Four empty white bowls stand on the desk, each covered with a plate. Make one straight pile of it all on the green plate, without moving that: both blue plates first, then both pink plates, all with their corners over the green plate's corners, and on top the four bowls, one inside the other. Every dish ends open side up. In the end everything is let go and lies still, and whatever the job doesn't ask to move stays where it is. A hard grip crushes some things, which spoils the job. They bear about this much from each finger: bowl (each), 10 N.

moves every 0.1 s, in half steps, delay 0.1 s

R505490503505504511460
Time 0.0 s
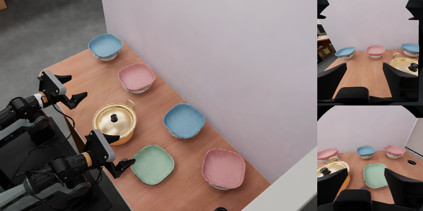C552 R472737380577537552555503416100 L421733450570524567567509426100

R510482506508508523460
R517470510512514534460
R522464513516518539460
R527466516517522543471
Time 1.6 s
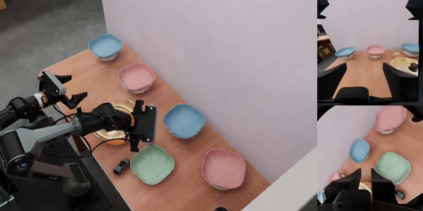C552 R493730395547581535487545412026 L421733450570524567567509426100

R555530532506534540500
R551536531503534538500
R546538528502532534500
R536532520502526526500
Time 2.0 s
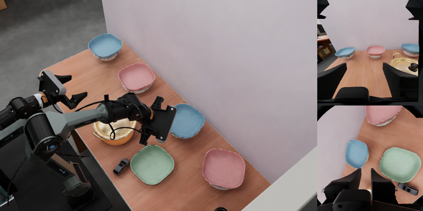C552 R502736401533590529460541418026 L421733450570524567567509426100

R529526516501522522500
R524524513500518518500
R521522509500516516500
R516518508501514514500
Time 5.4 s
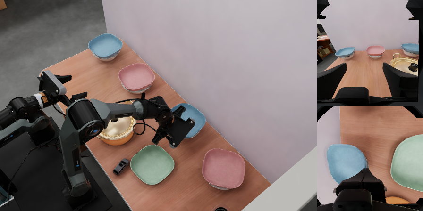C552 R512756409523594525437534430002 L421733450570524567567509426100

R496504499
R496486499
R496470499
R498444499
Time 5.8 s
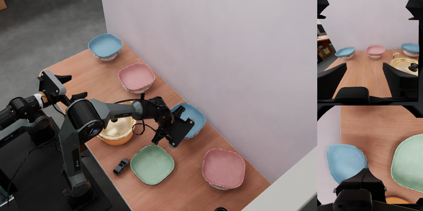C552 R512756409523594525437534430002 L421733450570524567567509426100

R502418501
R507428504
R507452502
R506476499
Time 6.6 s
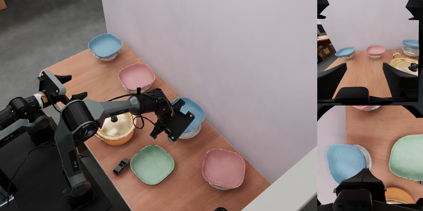C552 R511746409522594525436533431002 L421733450570524567567509426100

R502494500
hold
hold
hold
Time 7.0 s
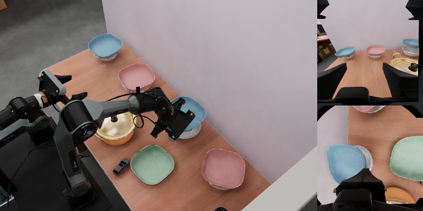C552 R512745409523594525437534430002 L421733450570524567567509426100

hold
R487500482 L504480507491498506460
R475498467 L505460513483496514460
R462500447 L511440528474492519460
R456502439499500502499 L518434539467488518460
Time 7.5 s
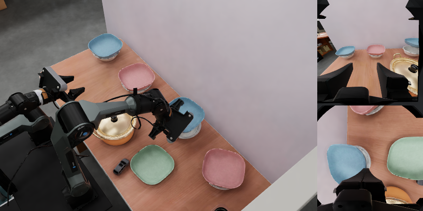C552 R509744406523594525437534430002 L421730451568532566567509427060

R451506436 L523444550463484517472
R452510438 L524452558461482516488
R450514438500502502499 L524464566462478513500
R452516440 L524472572464478513500
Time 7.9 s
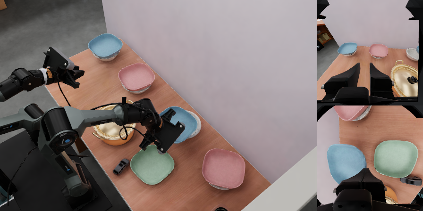C552 R501744395522595523436532430002 L425720459559551563572502431026

R455518441 L521482579466478510500
R455522443 L519490580465478509500
R458524446 L518496580466480506500
R461524450 L516502581468482504500
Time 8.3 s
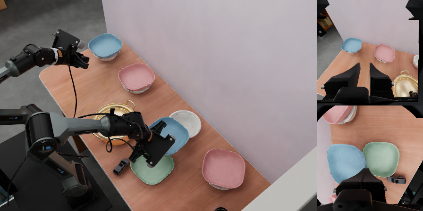C552 R493747384522595523436532431002 L428717473546566559581495442025

R464524455502500500499 L509508580470482503500
R467522459 L507514581469482501500
R471522464 L503518580471482501500
R473522467501502498499 L501522578473482498500
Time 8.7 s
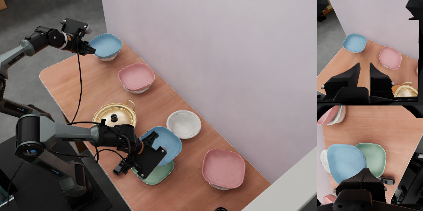C552 R486750375522595523435532431002 L429720488537578550588488454025

R478522470 L496526575473482498500
R481520474 L492528576475482498500
R485518479 L487532573474482496500
R486516483 L485534572476482496500
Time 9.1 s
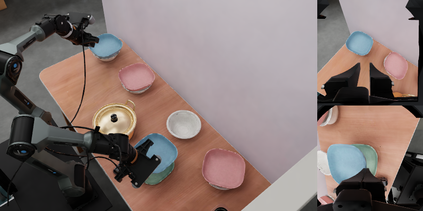C552 R483753371523595523435532431002 L428724500533584543592483464025

R488514486 L482536568476482494500
R489514488 L479538567478482493500
R494510493 L474540564478484493500
R498508499 L472542562478484493500
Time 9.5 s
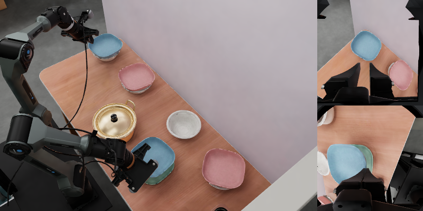C552 R481754368523595523435532431002 L423731512530588536595477477025

R500504502 L473542556480484493500
R500504502 L475538549482486492500
R500504502 L478530538486488493500
R500504502 L482524529488490493500
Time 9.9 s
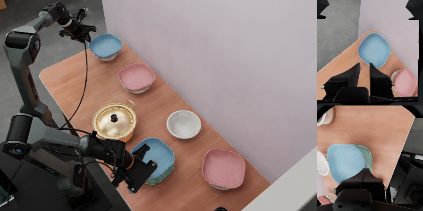C552 R481754368523595523436533431002 L418738521529591529596473488025

R500504502 L487518522490492494500
L490516519492494494500
L491512515493494496500
L493510512493496496500
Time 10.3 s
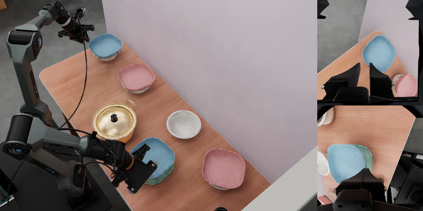C552 R481755368524594524435534431002 L415743525530592526595471494025

L498506509495498497500
L498506507495496495500
L498506509495496495500
L496506509495496495500
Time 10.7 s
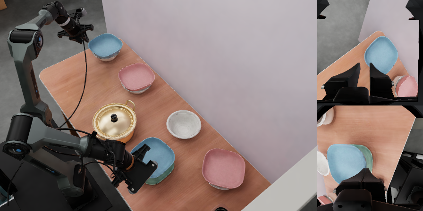C552 R481755368524594524435534431002 L414744526530592525595470496025

L496506509495496495500
L497502505
hold
hold
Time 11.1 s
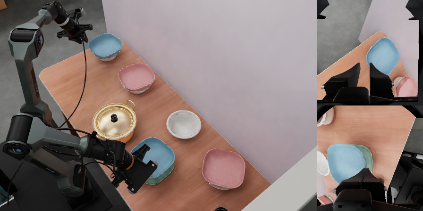C552 R481755368524594524435534431002 L412745528530592524595469498025

L506498499
L506498499
L504498499
hold
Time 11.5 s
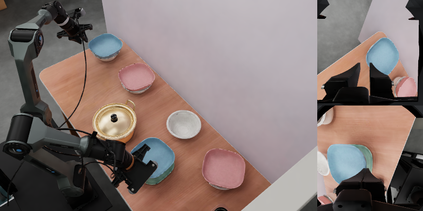C552 R481755368524594524435534431002 L413745528531592523595468498025

hold
hold
hold
R500510498499500502499 L503512505504500501500
R500520498 L509522510506502501500
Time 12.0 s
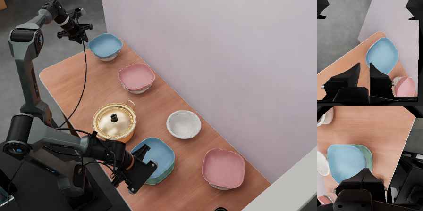C552 R481755368523594524435533432002 L413745528532592523595468499025

R499528496 L512532516508502500500
R499532496 L516538517510504500500
R501530496 L518538516509506502500
R501528498 L518534514509504502500
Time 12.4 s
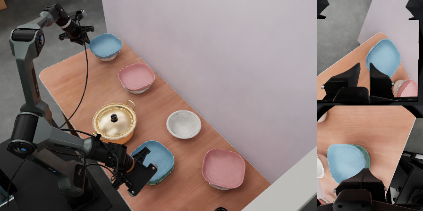C552 R480760367522595523435532431002 L414749530532591526595467498025

R502522500 L515528511506504501500
R502518500 L512524507
R502510500 L510516506
R502506500 L507512502
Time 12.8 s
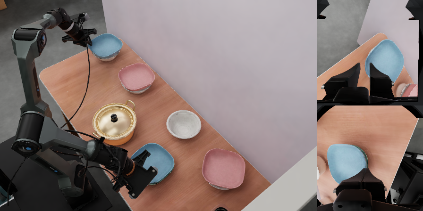C552 R481763367523595523435532431002 L416753531532590528594467497025

R500502500500500500514 L506508501502502501475
R500502500500500500509 L506504501502502501475
R498502500500500500505 L506504499500504502489
L504504499
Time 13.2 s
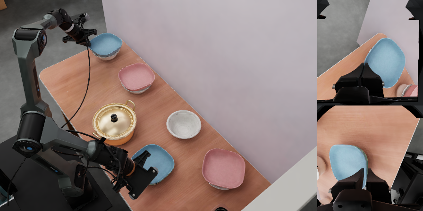C552 R481764367523595523435532431011 L416754532533590528594467496003

L504504499
L504504499
R495482497 L504488499
R492466494 L502472500
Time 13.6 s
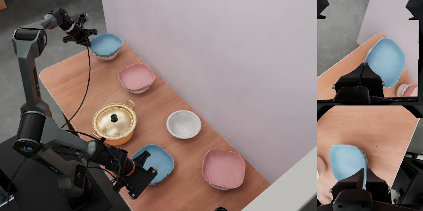C552 R481764367523595523435532431011 L416754532533590528594467496003

R485442487500500500515 L500444498
R484426483498500500515 L498420500
R486444485498500500508 L496432501
R491470490 L496452499
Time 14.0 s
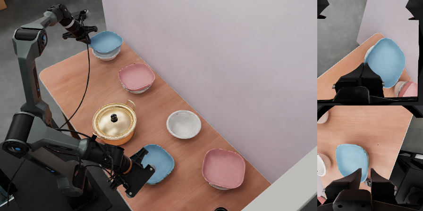C552 R478755366523594524435533432025 L417747532532591526595468494003

R497488495 L498472499
R501492496 L498482499
R503490495 L498482499
R501492496 L496480501
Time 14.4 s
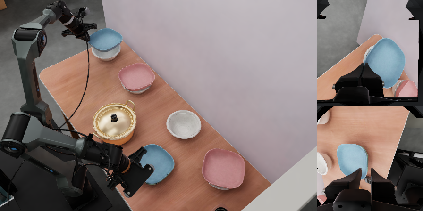C552 R478754365522595524434533432025 L417746532532591526595468494003

R501492498 L496482501
R501496498 L498488500
L498494500
hold
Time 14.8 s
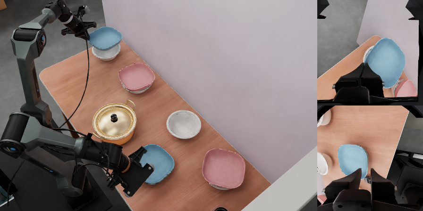C552 R478754365523595523435532432025 L417744532532591527595468494003

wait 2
R520492499500504500500 L510498481500506500498
R543486498498508499500 L522496462502512500498
R565480496498510499500 L535496440500518500498
R574480498496512499500 L547494431502524500498
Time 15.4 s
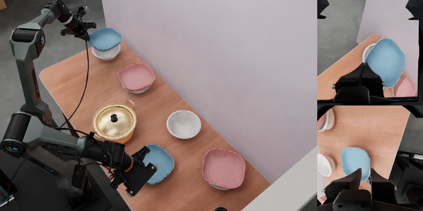C552 R482751364524595522433533433025 L418743528533591526595468492003

R582478498495514497500 L552492428502526500498
R584478498495514497500 L552490428501528498498
R586480498495514497500 L552488428501528498498
R586482498495514497500 L550488426501528498498
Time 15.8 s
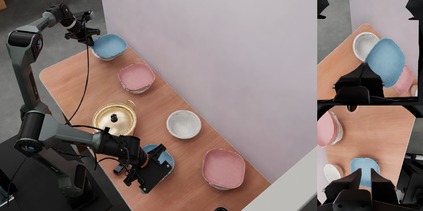C552 R497747364527595517428532439025 L426740515536591522592469477003

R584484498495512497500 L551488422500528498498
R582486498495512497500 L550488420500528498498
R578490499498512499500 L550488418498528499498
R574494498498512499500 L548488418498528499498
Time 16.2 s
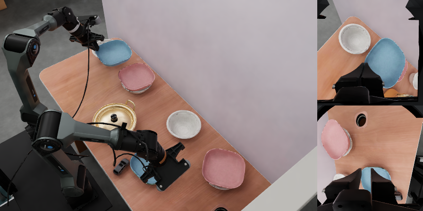C552 R509743363530594513425532443025 L432737505539590518588469465003

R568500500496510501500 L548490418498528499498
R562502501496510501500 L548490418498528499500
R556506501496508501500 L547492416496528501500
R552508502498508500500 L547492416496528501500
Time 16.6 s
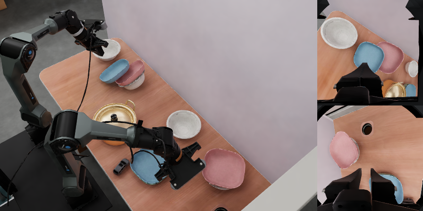C552 R521742362532594509421532447025 L440734493542590513582469453000

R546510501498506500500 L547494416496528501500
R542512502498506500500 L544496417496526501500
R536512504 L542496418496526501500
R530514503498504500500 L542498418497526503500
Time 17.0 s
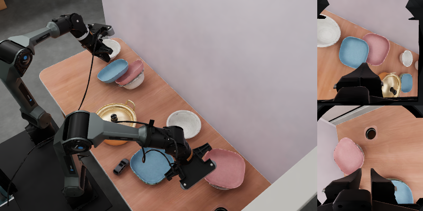C552 R530743362533594506419532451025 L449730479544590506573468439000

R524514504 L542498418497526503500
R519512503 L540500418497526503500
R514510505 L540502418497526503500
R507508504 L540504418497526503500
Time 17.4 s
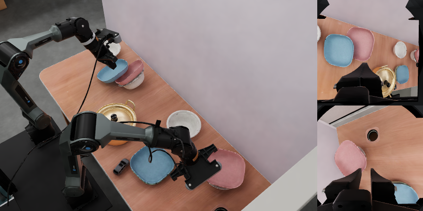C552 R533744361533594506418532452025 L456728468545590500564468431000

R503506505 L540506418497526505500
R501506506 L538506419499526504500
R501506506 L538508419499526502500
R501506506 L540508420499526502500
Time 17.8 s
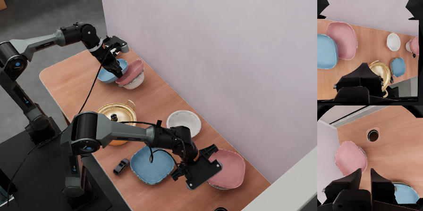C552 R533744362533594506418532452025 L463728455543590493554468422000

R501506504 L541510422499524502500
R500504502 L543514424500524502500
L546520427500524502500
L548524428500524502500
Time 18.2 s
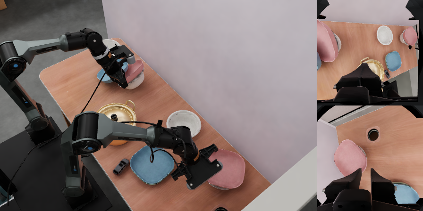C552 R533745362533594506418531451025 L469728441542590487542468415000

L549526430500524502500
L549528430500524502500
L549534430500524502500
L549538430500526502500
